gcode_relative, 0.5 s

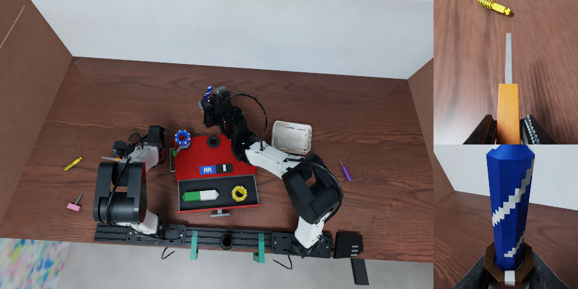R 444 108 209, 78 59 -21, 55 -80 -24, 28. L 248 405 69, 5 82 -57, 100 -9 -4, 14. Camera -15 52 931, 38 1 -92, 7 -100 1

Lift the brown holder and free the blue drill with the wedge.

T1 G91 G1 X15.3 Y14.0 Z14.8 A4.8 B-0.2 C14.0 S0.0
T2 G91 G1 X12.9 Y-57.8 Z29.2 A-2.1 B5.1 C-13.3 S0.0
